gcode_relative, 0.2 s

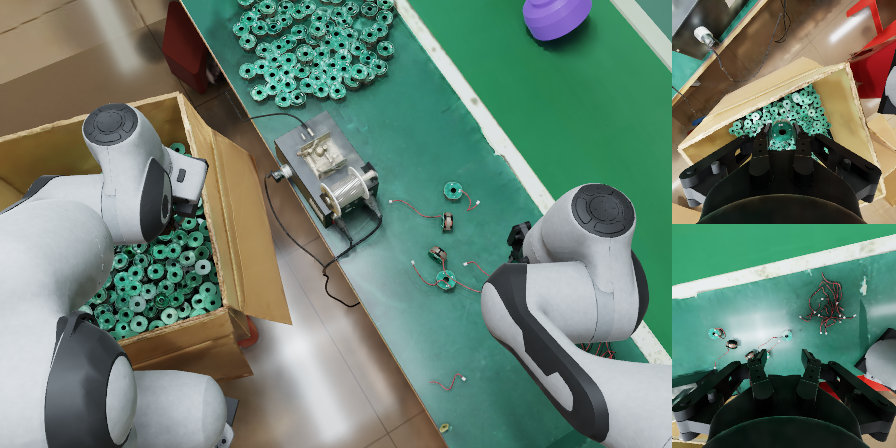R 344 -189 184, 1 0 -100, -84 -54 0, 56. L 335 405 124, -1 -1 -100, -100 -6 1, 32. Camera 31 42 1192, 31 8 -95, 24 -97 0

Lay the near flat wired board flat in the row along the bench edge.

T1 G91 G1 X2.6 Y22.2 Z-23.1 A-0.4 B0.1 C5.7 S56.0
T2 G91 G1 X-9.5 Y37.8 Z-26.4 A0.0 B0.0 C0.0 S0.1
